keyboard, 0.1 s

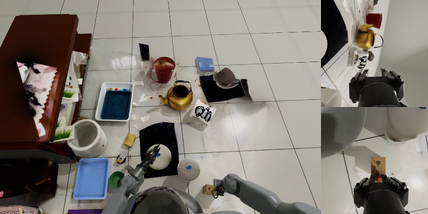R 366 1394 142, -5 100 1, 14 0 99, 20. L -11 1228 378, 57 21 79, -9 -95 31, 36. Camera 1542, 0 88 48, 100 0 0

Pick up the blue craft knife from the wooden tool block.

R> a3 r1 w1 j1
